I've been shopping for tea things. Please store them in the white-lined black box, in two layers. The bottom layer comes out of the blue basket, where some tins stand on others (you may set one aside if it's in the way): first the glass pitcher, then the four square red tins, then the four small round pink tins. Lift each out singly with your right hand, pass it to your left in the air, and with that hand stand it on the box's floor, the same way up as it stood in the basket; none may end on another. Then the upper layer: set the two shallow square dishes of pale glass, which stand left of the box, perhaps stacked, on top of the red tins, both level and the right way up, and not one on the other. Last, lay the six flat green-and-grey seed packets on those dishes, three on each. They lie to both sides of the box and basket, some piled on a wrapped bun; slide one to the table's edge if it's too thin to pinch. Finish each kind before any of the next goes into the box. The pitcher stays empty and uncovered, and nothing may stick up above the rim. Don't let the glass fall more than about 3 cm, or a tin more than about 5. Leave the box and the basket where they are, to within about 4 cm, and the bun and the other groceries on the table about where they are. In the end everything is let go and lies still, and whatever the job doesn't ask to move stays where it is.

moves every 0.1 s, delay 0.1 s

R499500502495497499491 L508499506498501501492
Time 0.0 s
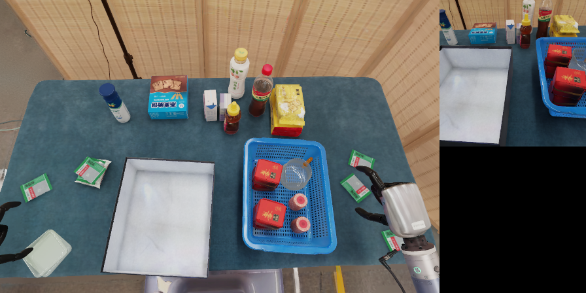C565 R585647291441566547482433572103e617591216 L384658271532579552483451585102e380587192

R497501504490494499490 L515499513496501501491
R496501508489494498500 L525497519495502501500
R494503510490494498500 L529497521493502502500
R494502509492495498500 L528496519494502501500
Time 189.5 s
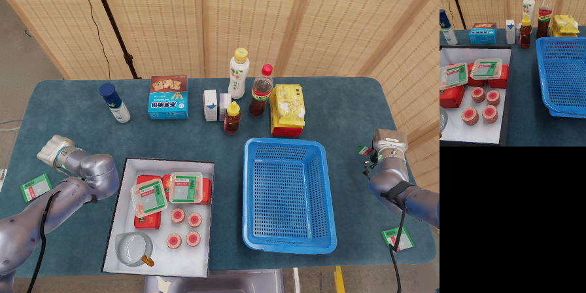C565 R622682329491600501534503594006e590582260 L395680327513596523413500549075e426593256

R469481497500489499499 L502516482
R482486500501493499499 L500509488
R480489498501492500499 L499510492
R473487496501490500499 L499512495
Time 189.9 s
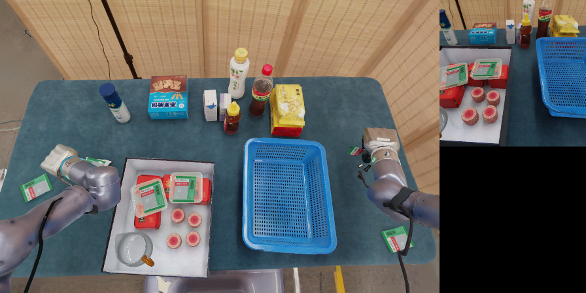C565 R611676327491600499521502598006e590575258 L396685322513596523413500549075e425594255

R467486496501488500499 L500517494
R480490499501493500499 L499510496
R479491499500492500499 L499508498
R471489496500489500499 L499509499
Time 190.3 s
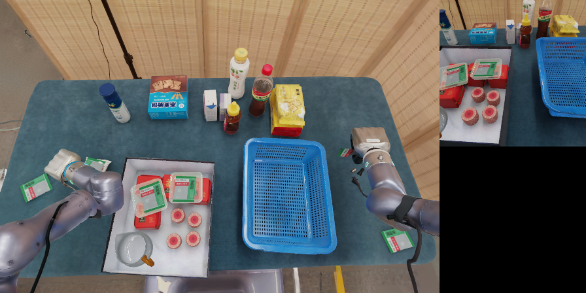C565 R602673326491600499509502600006e591571256 L397689320513597522413500549075e425597255

R464488496501487500499 L500513498
R479492498501493500499 L499508498
R479492498500493500499 L499507499
R471491497500489500499 L499507500
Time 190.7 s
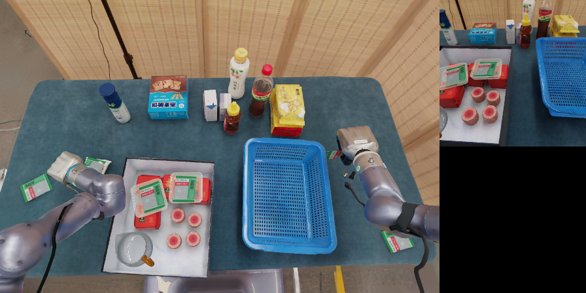C565 R591670324491600497496502600006e590568255 L397692320513597522413500549075e426600255

R463490496501487500499 L500509499
R478494497501492500499 L499506499
R478494498501492500499 L499505499
R471492497500489500499 L499505500
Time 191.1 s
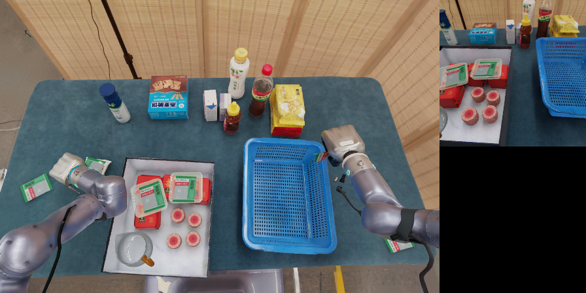C565 R580667322492600497481502598006e590565254 L397695320513597523413500549075e427602255

R463492496500487501499 L499506499
R478494498501492500499 L499504499
R478495496500492500499 L499503500
R470494496500490500499 L499504500
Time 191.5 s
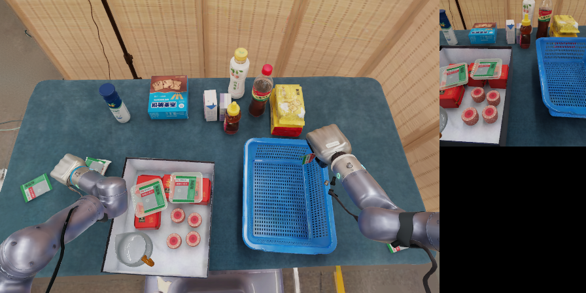C565 R569665321493600495468502595006e589564254 L397696320513597522413500549075e427603255

R462493495500487500499 L499505499
R477495497501492500499 L500504499
R478496497501492500499 L499501500
R471496496500489500499
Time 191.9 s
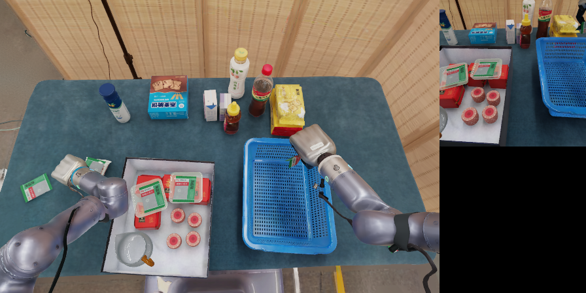C565 R558663319494600495455502589006e587562254 L397698320513597522413500549075e428605254

R461495494500486501499
R462496494500487501499
R463497494500487500499
R462497494500487500499
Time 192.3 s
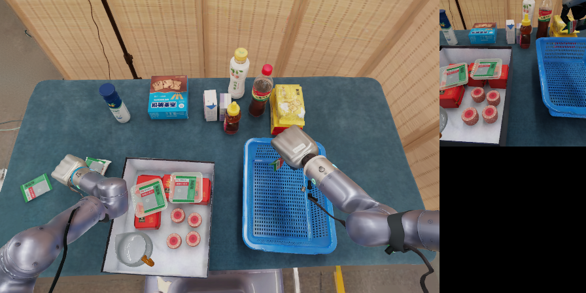C565 R543661317495600494439502579006e585562255 L396698320513597522413500549075e428605254

R462497494500486500499
R462498494500486500499
R464498495500487500499
R463499495500487500499
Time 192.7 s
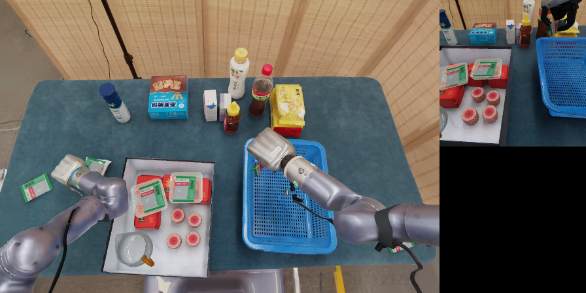C565 R528661314496600492425502566006e583563258 L396698320513597522413500549075e427605254

R463500495500487500499
R463500494500487501499
R463501494501487501499
R463502495501487500499
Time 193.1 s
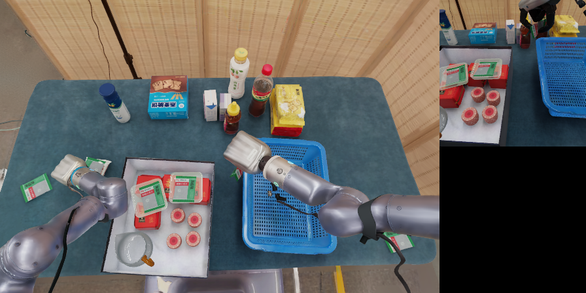C565 R514661312497600493415501552006e579566261 L396698320513597522413500549075e427605254

R463503494500487500499
R464504494500487500499
R464506494500487500499
R464506494500486500499
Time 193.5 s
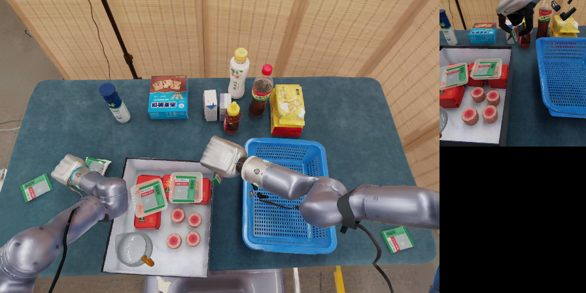C565 R499663310499600492407502536006e576571264 L396698320513597522413500549075e427605254

R479504496500492500499
R481508498501492499499e492513506
R473512497500490500499e493525508
R469511495502488499499
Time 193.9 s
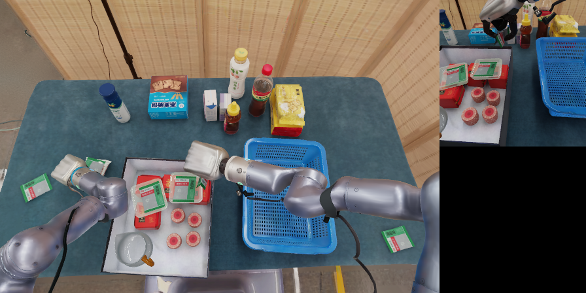C565 R490665309499600490403501525006e573577267 L396698320513597522413500549075e427605254

R474517497502489499499
R475520498502489499499
R483514498504491499499
R489513497502495500499
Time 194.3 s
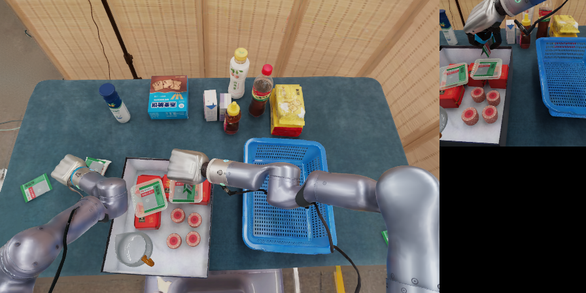C565 R479673307501600492401502510006e565584271 L396698320513597522413500549076e427605254

R492517499500497500499
R494514498
R496511499
R498511500
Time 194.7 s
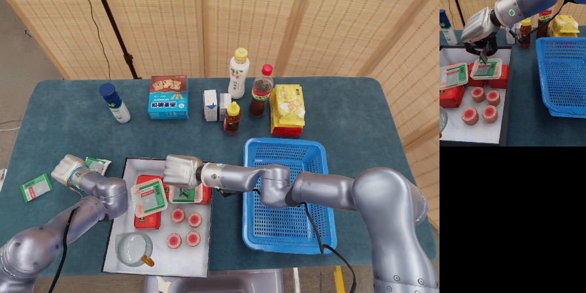C565 R476678307501600493400502508006e561588271 L396698320513597522413500549076e427605254

R499511499
R500509499
R501508500
R501508500
